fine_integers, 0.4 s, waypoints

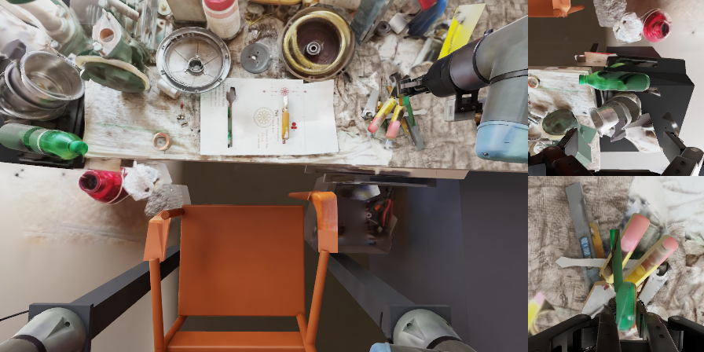R 628 -411 88, 20 3 -98, -14 99 0, 22. L 371 538 410, 46 1 -89, 1 100 2, 87. Camera 374 -61 625, 8 0 -100, 0 -100 0
62768,-41142,8816,-2106,29257,290,2221,37095,53824,40974,221,26678,215,8743

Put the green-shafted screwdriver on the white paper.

61883,-38170,8956,-7347,28506,800,12,37096,53824,40976,221,26678,215,8746
